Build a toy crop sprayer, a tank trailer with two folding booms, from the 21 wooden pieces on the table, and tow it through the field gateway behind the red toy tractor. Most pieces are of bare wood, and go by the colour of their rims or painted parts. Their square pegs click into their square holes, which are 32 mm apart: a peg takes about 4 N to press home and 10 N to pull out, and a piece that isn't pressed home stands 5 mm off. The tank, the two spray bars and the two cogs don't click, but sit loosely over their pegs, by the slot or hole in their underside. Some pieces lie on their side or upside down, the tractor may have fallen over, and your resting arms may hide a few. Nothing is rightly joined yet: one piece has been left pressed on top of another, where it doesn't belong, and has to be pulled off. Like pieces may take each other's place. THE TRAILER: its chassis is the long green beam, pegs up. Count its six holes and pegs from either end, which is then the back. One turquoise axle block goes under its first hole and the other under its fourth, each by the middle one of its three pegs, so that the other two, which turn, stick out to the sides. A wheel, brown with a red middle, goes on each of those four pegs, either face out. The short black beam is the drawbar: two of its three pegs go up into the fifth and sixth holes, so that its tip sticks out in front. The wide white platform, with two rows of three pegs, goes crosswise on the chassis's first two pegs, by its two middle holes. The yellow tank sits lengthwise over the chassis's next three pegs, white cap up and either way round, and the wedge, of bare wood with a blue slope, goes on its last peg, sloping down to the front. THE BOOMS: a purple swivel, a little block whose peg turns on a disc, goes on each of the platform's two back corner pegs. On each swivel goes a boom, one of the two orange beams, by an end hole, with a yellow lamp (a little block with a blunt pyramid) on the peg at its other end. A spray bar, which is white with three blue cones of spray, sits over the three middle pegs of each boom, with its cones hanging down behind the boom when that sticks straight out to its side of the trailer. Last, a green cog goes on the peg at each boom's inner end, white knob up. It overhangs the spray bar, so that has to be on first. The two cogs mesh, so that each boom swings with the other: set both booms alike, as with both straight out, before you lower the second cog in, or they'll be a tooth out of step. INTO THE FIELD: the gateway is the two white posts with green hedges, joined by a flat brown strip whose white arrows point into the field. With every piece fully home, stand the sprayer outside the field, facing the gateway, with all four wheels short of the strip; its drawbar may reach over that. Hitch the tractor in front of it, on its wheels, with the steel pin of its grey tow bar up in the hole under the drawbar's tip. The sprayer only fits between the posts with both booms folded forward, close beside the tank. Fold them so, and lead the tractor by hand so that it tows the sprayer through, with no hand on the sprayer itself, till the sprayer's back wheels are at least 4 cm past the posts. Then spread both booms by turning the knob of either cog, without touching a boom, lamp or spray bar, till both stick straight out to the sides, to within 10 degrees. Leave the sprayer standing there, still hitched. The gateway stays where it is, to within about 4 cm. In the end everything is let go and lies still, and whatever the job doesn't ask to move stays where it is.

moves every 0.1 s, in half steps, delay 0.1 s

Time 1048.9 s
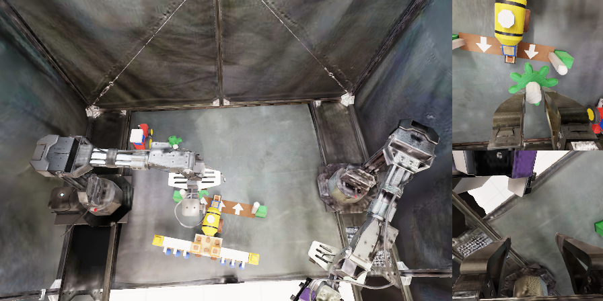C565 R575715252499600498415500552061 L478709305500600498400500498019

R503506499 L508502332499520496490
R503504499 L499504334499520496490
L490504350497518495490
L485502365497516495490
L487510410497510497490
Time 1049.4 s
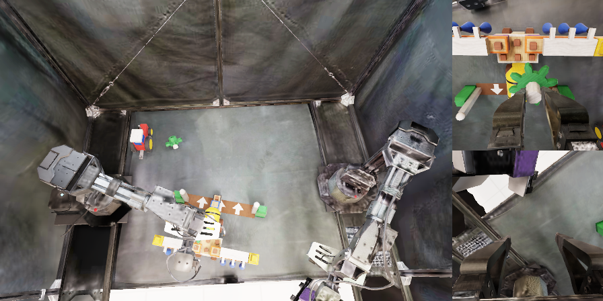C565 R575716252500600500414500551062 L477712272499600499401500512019

L492518447499506497490
L499518477
L497522491
L499512491
L499504491
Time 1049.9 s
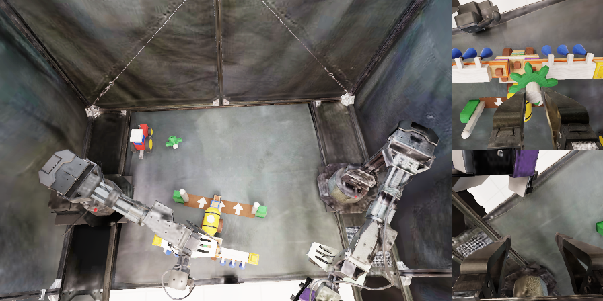C565 R575716252500600499414500552062 L475716264500600498401500515019

L499498491
L499500491
L499498491
L501496492
L501498496
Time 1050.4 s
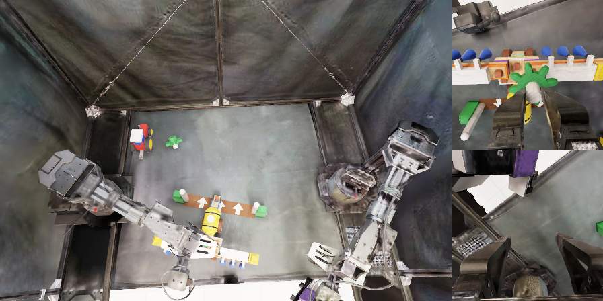C565 R575716252500600499414500552062 L475717263500600498401500515019

L501498498
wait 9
L498504499
L496510499
L494512500
L492514504
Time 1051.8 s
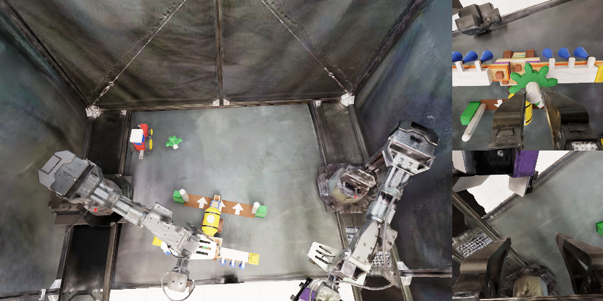C565 R575716252500600499414500551062 L475717263501600498401501516019

L492510504
L493506502
L495504503
L495502503
L495502503
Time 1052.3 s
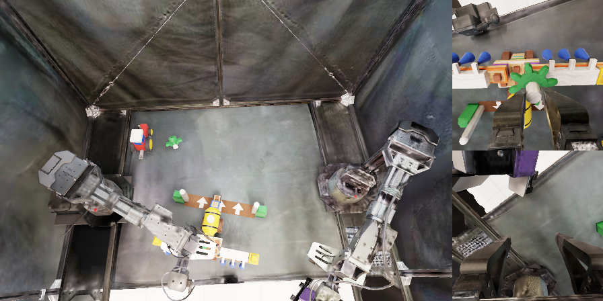C565 R575716252500600499414500551062 L475719263501600498401501516019

L495502503
L494504504
hold
L499500502
hold
hold
